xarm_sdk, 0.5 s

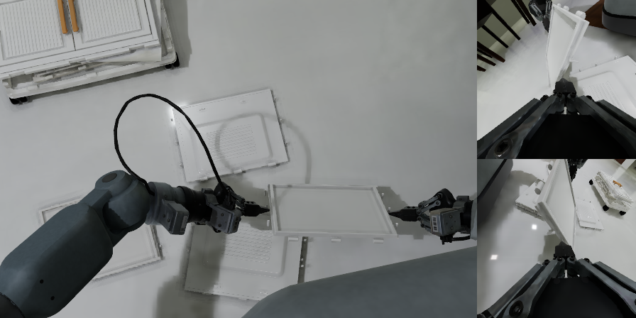R 218 -272 132, 28 70 -65, 93 -3 36, 0. L 275 -30 135, -12 -85 -52, -81 39 -44, 0. Camera 107 59 1182, 26 -5 -96, -20 -98 0
right.set_servo_cartesian([218.4, -272.4, 132.1, 150.9, -41.7, 108.4])
right.set_gripper_position(0)
left.set_servo_cartesian([275.4, -29.7, 135.0, -139.6, -47.0, -147.6])
left.set_gripper_position(0)

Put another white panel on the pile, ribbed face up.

right.set_servo_cartesian([190.0, -180.1, 155.9, 185.4, -55.0, 72.4])
left.set_servo_cartesian([254.4, 43.0, 154.7, -176.5, -61.5, -110.8])
